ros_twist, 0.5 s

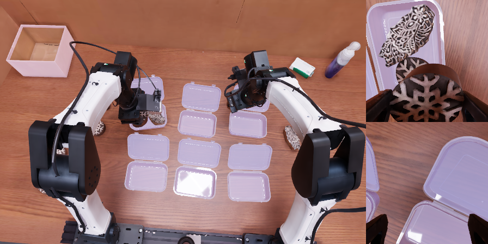R 450 -132 99, 26 13 -96, 39 -92 -2, 71. L 375 212 104, 7 -12 -99, -99 -10 -5, 60. Camera 44 42 803, 41 2 -91, 8 -100 1

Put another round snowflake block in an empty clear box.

right_twist: {linear: {x: 0.023, y: -0.140, z: -0.006}, angular: {x: -0.04, y: 0.08, z: -0.21}}
right_gripper: {position: 0.072}
left_twist: {linear: {x: 0.016, y: -0.131, z: 0.005}, angular: {x: 0.02, y: -0.01, z: -0.13}}
left_gripper: {position: 0.019}
